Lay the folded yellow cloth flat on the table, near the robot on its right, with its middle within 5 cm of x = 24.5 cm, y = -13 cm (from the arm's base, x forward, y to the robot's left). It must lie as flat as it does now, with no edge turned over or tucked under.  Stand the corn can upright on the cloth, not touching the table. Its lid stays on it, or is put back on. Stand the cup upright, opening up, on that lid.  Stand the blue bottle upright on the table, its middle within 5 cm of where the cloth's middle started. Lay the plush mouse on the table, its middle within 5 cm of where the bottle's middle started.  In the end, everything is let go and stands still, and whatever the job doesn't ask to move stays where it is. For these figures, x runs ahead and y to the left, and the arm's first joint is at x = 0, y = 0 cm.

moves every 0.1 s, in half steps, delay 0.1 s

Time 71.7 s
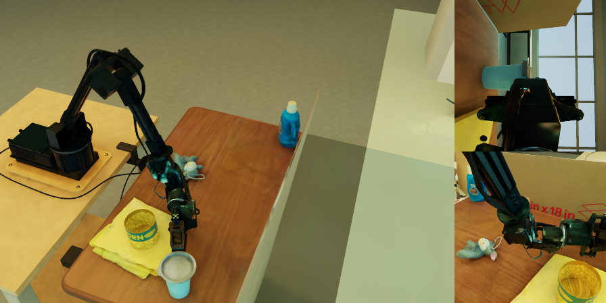C542 R478660366511500401502600500010

R500506500504500502495
R498506500
R500504500
hold
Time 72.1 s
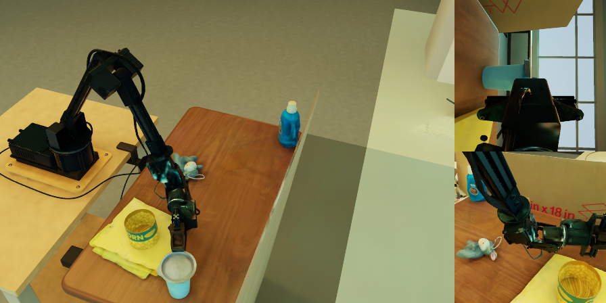C542 R478661366511501401501600501002

hold
R496490500
R494480502500502500500
R494470500
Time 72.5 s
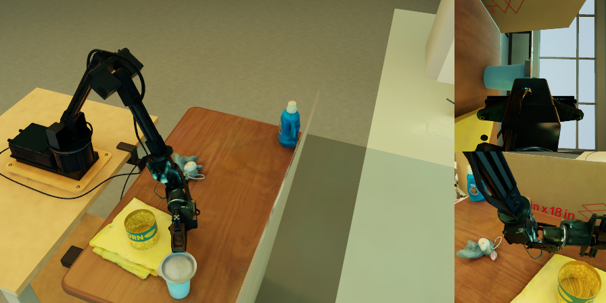C542 R478661366511502401500600502002

R496466500
R498464500
R496466500
R496476502
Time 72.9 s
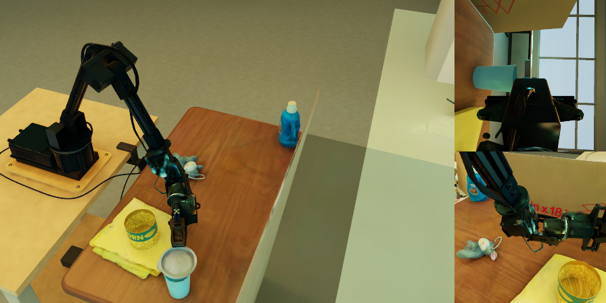C542 R479656366511502401499600502002

R494486500
R494494500
R496494500
R496494500
R496494500
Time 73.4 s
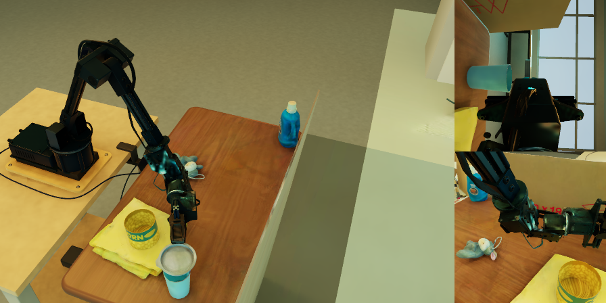C542 R478654366511502401500600502002

R496496500
hold
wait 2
R489484515
R479472531498498498500
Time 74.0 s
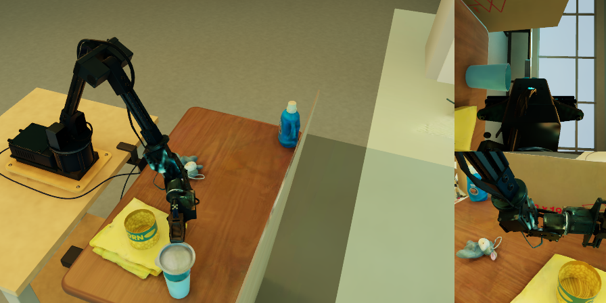C542 R477654366510502401500600502002

R470468547498496494500
R465472560498498492500
R465476564498496494500
R467482564496494494500
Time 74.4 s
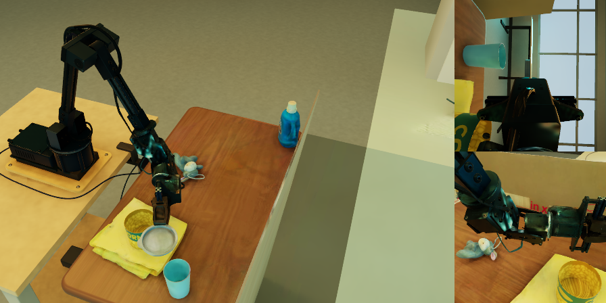C542 R469650374509503400501600503002

R463486564496496494500
R463490566
R482490545498494496500
R486514539498494496500
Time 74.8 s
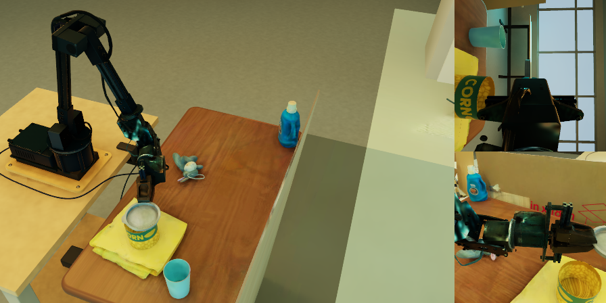C542 R461648385510502400503600502002

R478534539
R478542541
R487534529498494506500
R501532516498496504500
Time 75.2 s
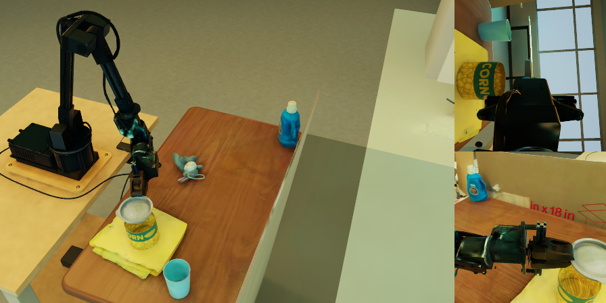C542 R456652391510501401507600502002

R504534510
R506534508
R506528506498496500500
R508522506
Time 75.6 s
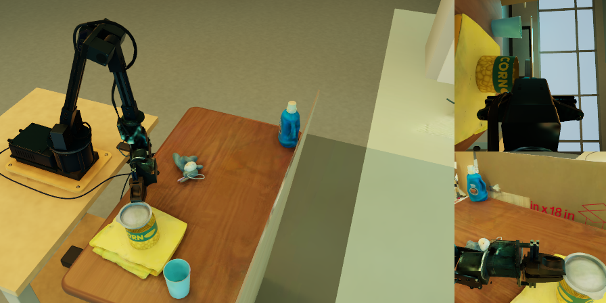C542 R455658392510501401506600502002

R508518506
R510514506
R510514506496494500500
R512516503496494500500
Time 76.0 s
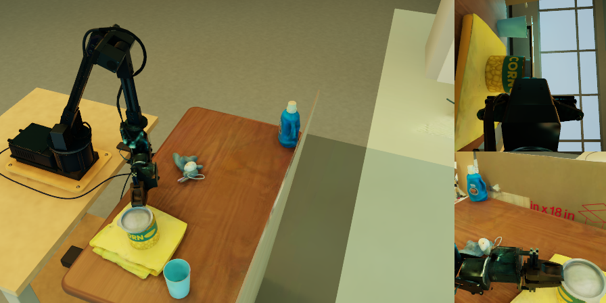C542 R455661392510501401506600502002

R510516504498494500500
R510510506
R510506506
R510506506
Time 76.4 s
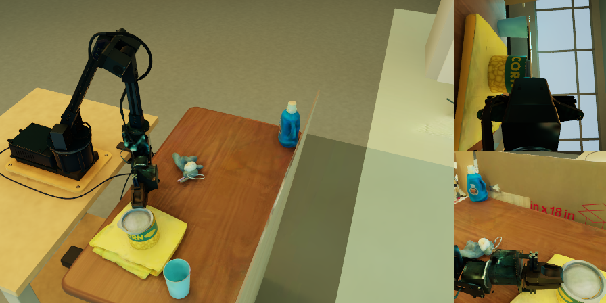C542 R455662392510499401507600500002

R510506504
R510506504
R508506504
R506504504
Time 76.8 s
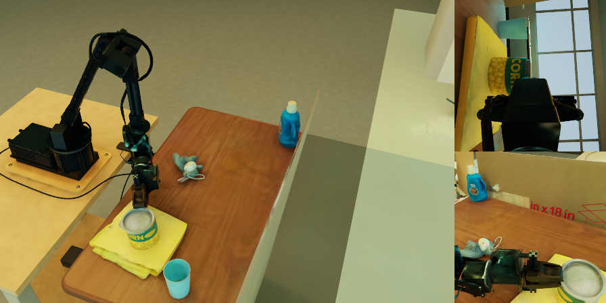C542 R456662393511499401507600499002

hold
hold
hold
hold
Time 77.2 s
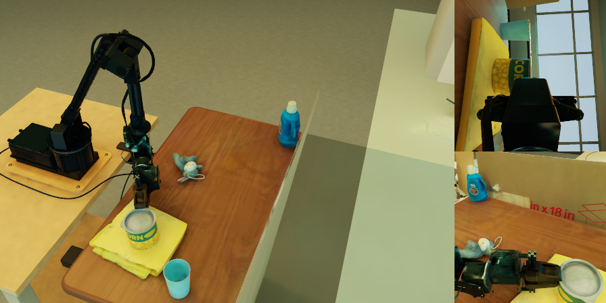C542 R456663393512499401506600500002

hold
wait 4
R498498500502500502511
R496494500502500502511
R492496506508502504508
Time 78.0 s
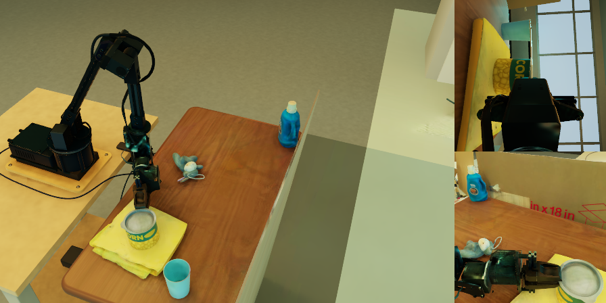C542 R456663393512500401506600501007

R493496512514502503500
R491492520524502503500
R491490522532502503500
R499470514530512491500
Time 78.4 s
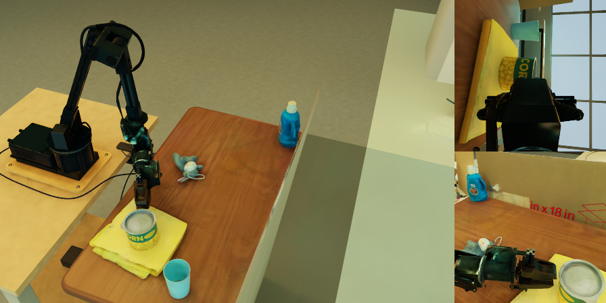C542 R456663395512514402503599515011

R502458502527522481500
R506452494525524475508
R508450490523526475508
R511460475521528473508
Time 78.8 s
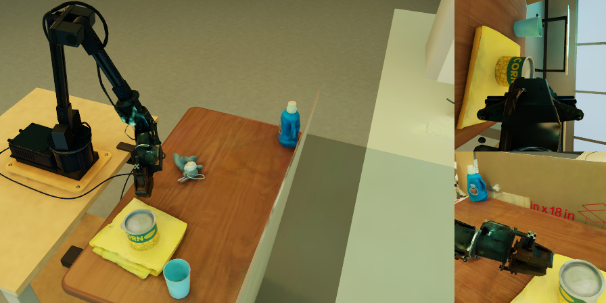C542 R457657397504532405513594533016

R516470465521528473500
R512488465521530475506
R509500468519532473505
R507504470515530473506
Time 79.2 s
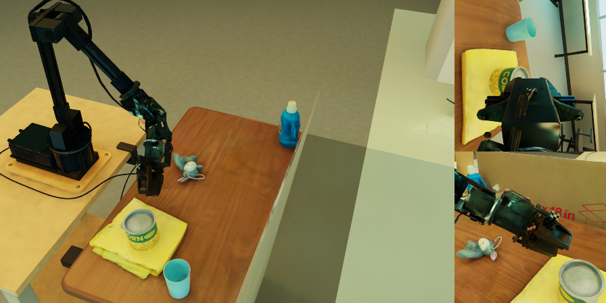C542 R462652392496546411535584542025

R509506470515530473500
R511508467513530471506
R512510465511530471505
R512516463509528472507
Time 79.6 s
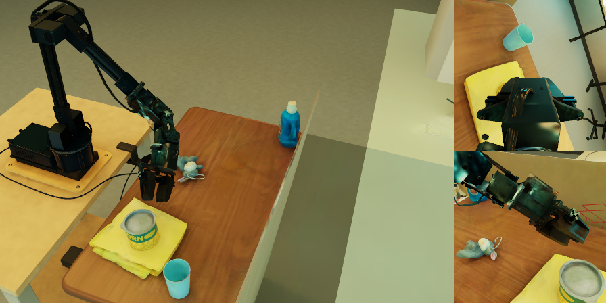C542 R465651386493554416558570541032

R514518461507528472500
R516518459503528472506
R516518459501528472500
R514520461499526474506
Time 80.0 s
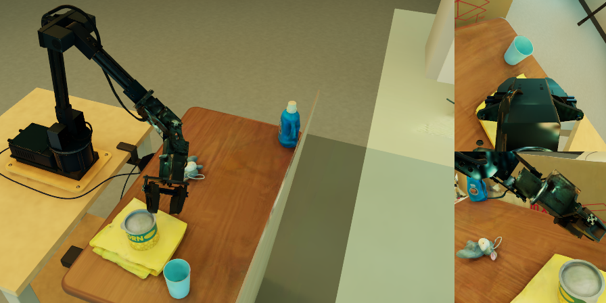C542 R470652380492558419579554531039

R512520463497526474500
R510520465493528474506
R508520466491528476500
R507518468487526479506
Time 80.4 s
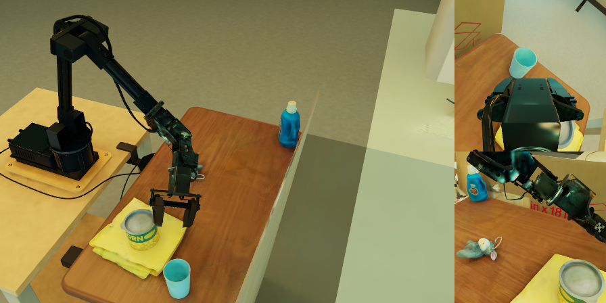C542 R474655374492557418592535515046

R503520470485526479505
R504530466483528481500
R510540461483528481500
R501534472490518492500
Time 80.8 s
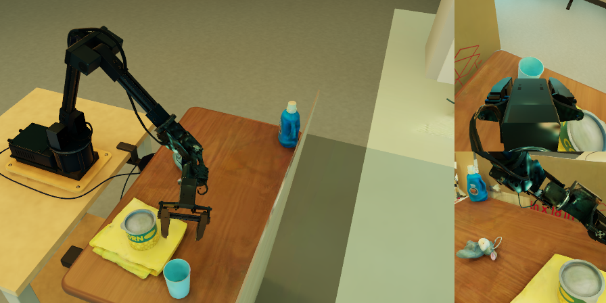C542 R478659369489550414599517498051

R493536484488518495500
R493534488481522489500
R494534492486516493500
R492530494488514497500
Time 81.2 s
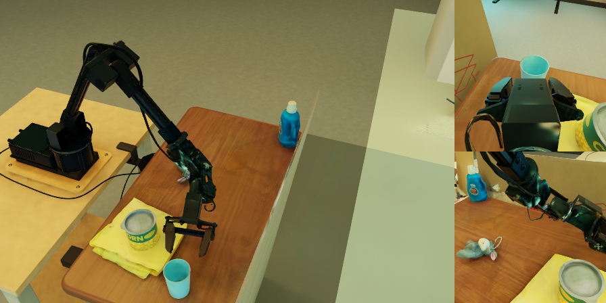C542 R479665366483544412599507485051

R494524496488514495500
R496522498488512497500
R496520500490510498500
R494512494494506500500
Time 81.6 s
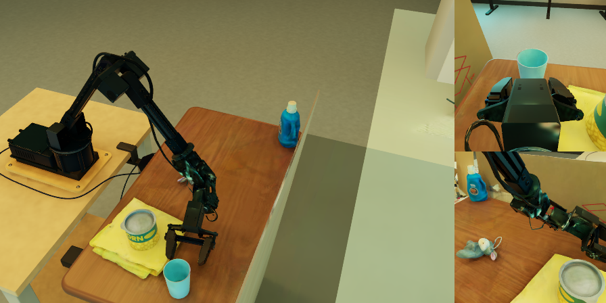C542 R479669366478538410597500477051

R491510488496504502500
R487508485496506502500
R485508485496508502500
R485504489498506502500
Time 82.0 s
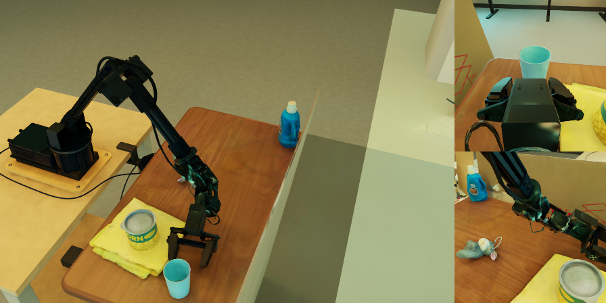C542 R480671365479536409597499477051

R486502491498506502500
R488502491498506500500
R488502493
R488502493
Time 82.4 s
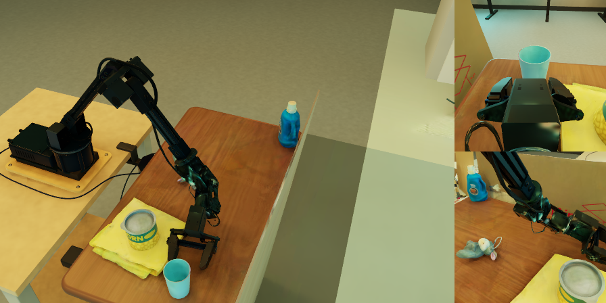C542 R480671365478536409597499476051

R488500493
R488500493
R494500496
R498502500
